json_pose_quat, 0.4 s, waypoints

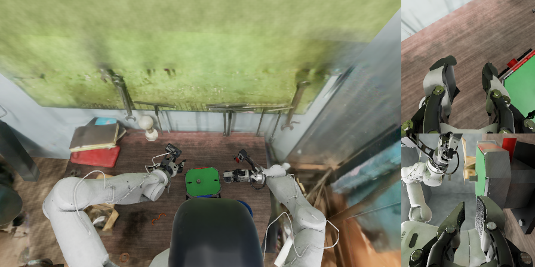R 454 -117 120, 1 100 -3, 0 -3 -100, 14. L 523 101 145, 73 -42 -54, -52 -85 -3, 33. Camera 78 20 1211, 49 -1 -87, 1 -100 2
{"right": {"position": [0.454, -0.117, 0.120], "rotation": [0.695, -0.719, 0.002, -0.003], "gripper": 0.014}, "left": {"position": [0.523, 0.101, 0.145], "rotation": [0.117, 0.843, -0.243, 0.465], "gripper": 0.033}}

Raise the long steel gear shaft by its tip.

{"left": {"position": [0.469, 0.055, 0.190], "rotation": [0.192, 0.789, -0.444, 0.380], "gripper": 0.034}}
